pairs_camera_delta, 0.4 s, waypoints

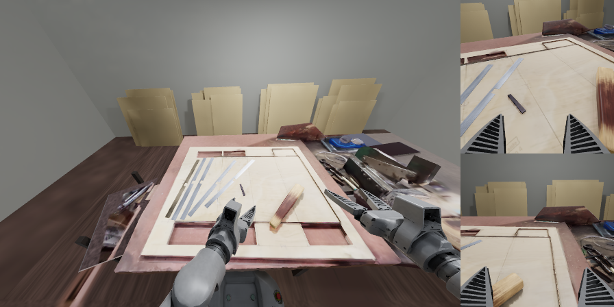R 431 146 487, 0 -30 95, 100 -2 -1, 119. L 55 213 535, 37 -11 92, 91 24 -33, 79. Base. Camera 632, -3 -79 -62

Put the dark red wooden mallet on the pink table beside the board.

R: position x=+44 y=-1 z=+0 rotation rx=+0.0 ry=+0.1 rz=-0.2 grip=-1 | L: position x=+89 y=+9 z=+12 rotation rx=-1.9 ry=+6.2 rz=+6.0 grip=+1 | base forward=+0 left=+0 turn_left=+0.0
